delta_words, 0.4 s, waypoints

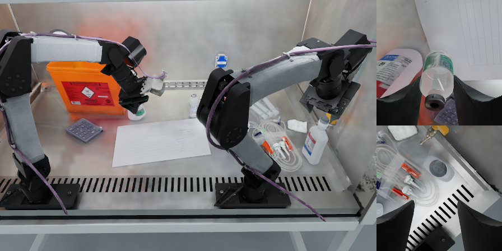R 374 461 601, 46 76 46, 71 0 -70, 58. L -186 555 766, 35 92 19, -10 24 -97, 40. Camera 681, 0 64 76, 100 1 0

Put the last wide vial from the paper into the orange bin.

R right 0 tipaway 0 open 1 L left 34 up 152 away 43 tipaway 8 ccw 1 tipright 1 close 40
